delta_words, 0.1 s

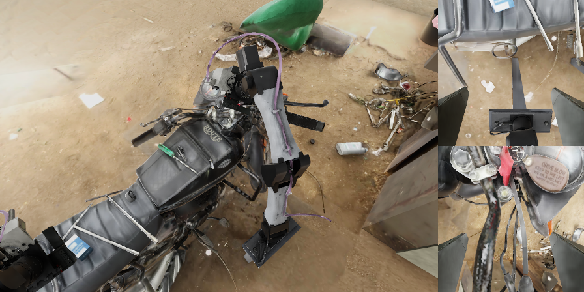R 92 647 582, -23 81 54, 28 -47 83, 87. L -407 657 38, -29 88 38, 78 -1 62, 87. Camera 960, 0 86 51, 100 0 0

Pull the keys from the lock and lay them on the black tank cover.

R left 4 down 24 away 11 tipnear 2 tipright 2 close 1 L right 0 tipaway 0
